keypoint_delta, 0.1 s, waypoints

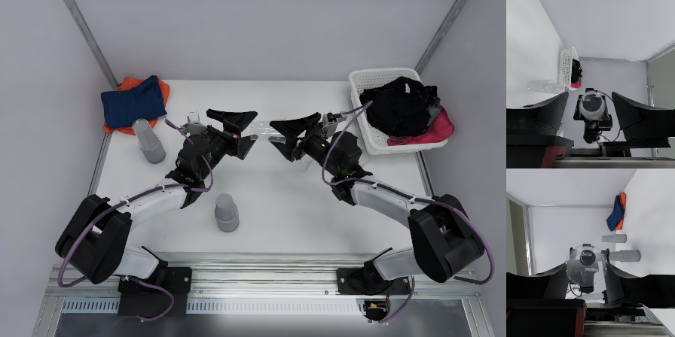R 65 677 486, -70 3 71, 2 100 -2, 65. L 0 682 504, 53 5 85, 2 -100 4, 89. Camera 951, 0 88 48, 100 0 0

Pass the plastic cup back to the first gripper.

R499499500502503502501494502 L483498513490488504491498509
